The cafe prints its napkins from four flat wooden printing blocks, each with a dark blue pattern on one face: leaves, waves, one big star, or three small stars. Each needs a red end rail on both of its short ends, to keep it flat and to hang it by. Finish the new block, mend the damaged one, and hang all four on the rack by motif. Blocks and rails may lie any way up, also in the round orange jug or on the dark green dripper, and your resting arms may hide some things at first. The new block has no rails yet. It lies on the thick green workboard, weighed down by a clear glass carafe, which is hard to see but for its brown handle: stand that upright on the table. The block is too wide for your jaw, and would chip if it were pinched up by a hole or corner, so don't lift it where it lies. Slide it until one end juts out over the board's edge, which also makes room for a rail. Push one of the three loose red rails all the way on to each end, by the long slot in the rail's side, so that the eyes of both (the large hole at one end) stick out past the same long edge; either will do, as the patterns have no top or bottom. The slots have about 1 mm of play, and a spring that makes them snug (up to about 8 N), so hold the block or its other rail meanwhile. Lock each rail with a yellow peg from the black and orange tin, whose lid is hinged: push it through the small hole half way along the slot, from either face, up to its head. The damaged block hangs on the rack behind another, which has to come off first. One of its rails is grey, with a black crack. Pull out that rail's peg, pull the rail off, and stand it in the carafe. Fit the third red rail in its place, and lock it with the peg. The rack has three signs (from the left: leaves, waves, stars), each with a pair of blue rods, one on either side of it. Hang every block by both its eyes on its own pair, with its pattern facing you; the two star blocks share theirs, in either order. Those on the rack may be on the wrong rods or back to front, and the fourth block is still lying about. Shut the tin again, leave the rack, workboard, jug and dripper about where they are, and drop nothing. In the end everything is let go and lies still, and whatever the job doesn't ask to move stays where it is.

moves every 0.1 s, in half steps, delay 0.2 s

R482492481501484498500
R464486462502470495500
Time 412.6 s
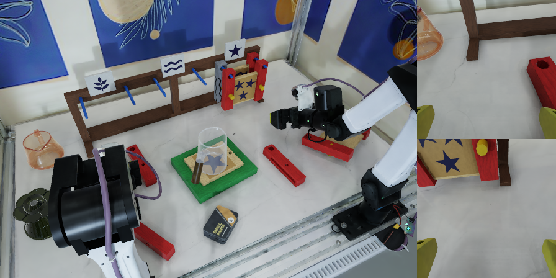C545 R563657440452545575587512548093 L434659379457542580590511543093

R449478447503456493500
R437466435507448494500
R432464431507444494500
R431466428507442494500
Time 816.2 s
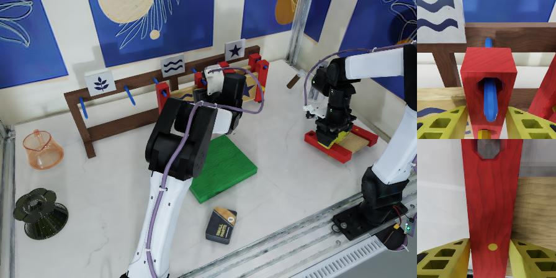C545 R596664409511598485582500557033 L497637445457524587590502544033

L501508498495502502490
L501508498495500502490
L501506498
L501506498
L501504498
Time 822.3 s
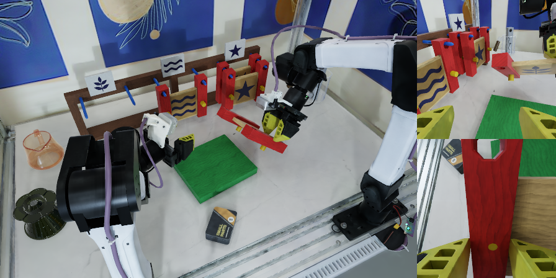C545 R543640391450573453448518584033 L488633392564506576576507435057

R423476482502472560490 L501496498
R431478483501478553490
R441480485499482548490 L497504501
R446482483497484542490 L497506501
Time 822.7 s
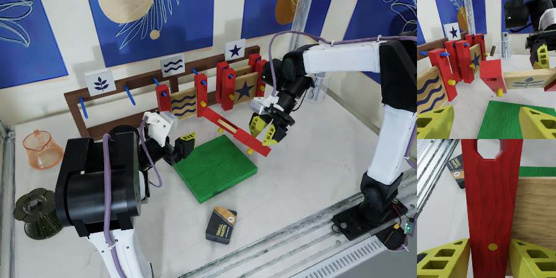C545 R535641388445564446434505575033 L489630391567503574574511433057

R453484482494486539490 L497506501
R456484481493488536490 L497506501
R458484482494488534490 L499504502
R459486480494488534490 L499504502
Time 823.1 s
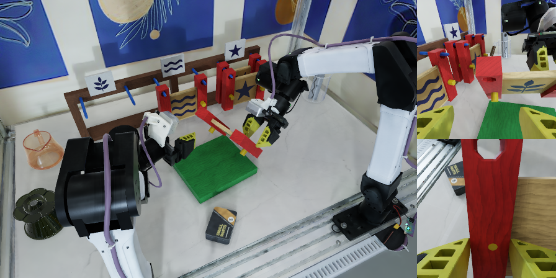C545 R531641387442559444429497570033 L489630391567503574574511433057

R464488482493488532490 L499504502
R470488485492492529490 L499504502
R475486487491494525490 L499504502
R477484488491496525490 L499504502
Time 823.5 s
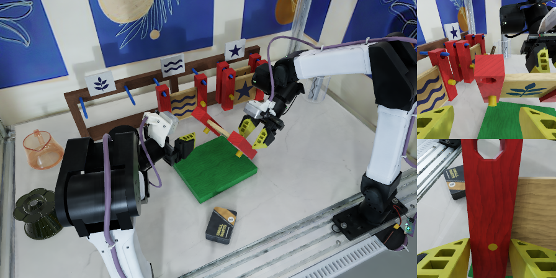C545 R529641386441556442426493567033 L489630391567503574574511433057

R477482488490496522490
R477482488490494522490
R479482489491496520490
R484484491491498516490
